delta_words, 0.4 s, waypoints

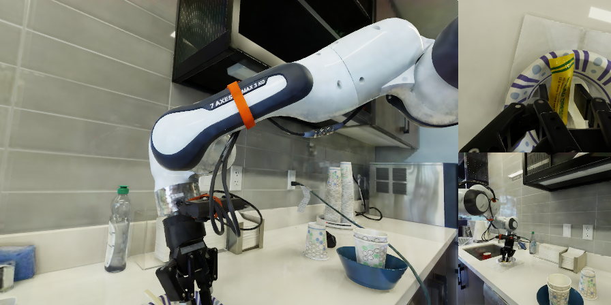R -34 243 406, 32 92 -21, -55 0 -83, 30. Camera 289, -1 -8 100, 100 -7 0

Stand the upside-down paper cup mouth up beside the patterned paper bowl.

R left 2 up 10 away 4 tipleft 1 open 7
